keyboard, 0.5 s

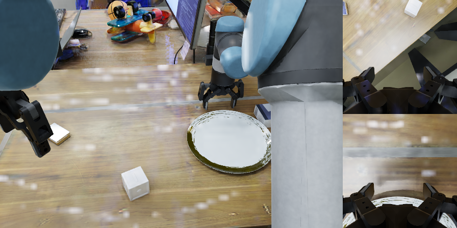R 162 609 734, 1 100 -1, 99 0 10, 85. L -235 327 313, -1 100 -1, 82 0 -58, 85. Camera 631, 0 66 75, 100 0 0

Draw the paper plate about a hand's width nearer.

R> d2 f3 s25
